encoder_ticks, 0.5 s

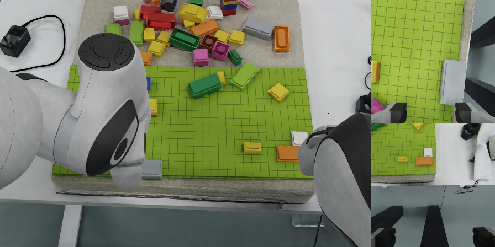R joints -1 -37 1 -159 1 120 45, 325 -249 249, -3 1 -100, -1 -100 -1, 78. L joints -19 11 0 -143 1 154 108, 444 93 67, 0 1 -100, -99 -12 0, 50. Camera 120 -19 786, 46 2 -89, 4 -100 0
2039,1623,2059,237,2060,3413,2555,78,1832,2175,2046,419,2059,3803,3271,50

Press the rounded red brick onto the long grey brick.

2039,1623,2059,237,2060,3413,2555,78,1873,2237,2076,513,2036,3771,3257,50
